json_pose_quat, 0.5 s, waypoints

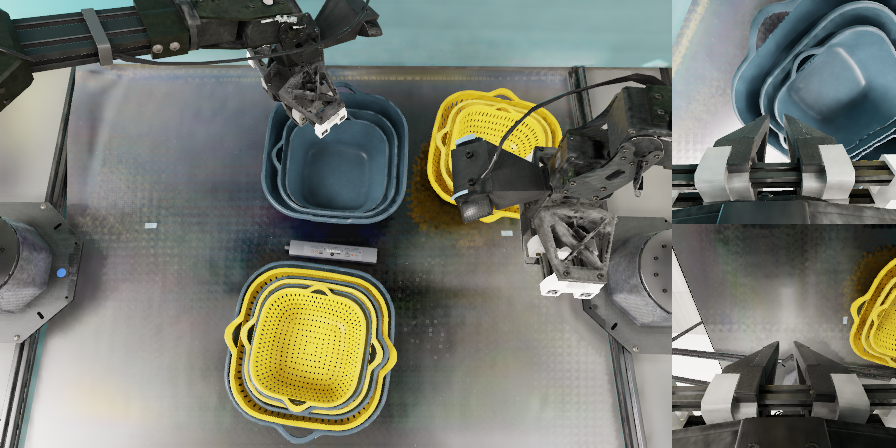R -2 -217 211, -25 0 -97, 97 -7 -25, 14. L 226 52 107, 2 -6 -100, -75 -67 2, 14. Camera -129 12 716, 29 -2 -96, 2 -100 3
{"right": {"position": [-0.002, -0.217, 0.211], "rotation": [0.087, -0.725, -0.677, 0.092], "gripper": 0.014}, "left": {"position": [0.226, 0.052, 0.107], "rotation": [0.021, 0.913, -0.408, 0.022], "gripper": 0.014}}

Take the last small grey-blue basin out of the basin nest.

{"right": {"position": [-0.003, -0.217, 0.211]}, "left": {"position": [0.224, 0.052, 0.080], "rotation": [0.016, 0.911, -0.412, 0.014]}}
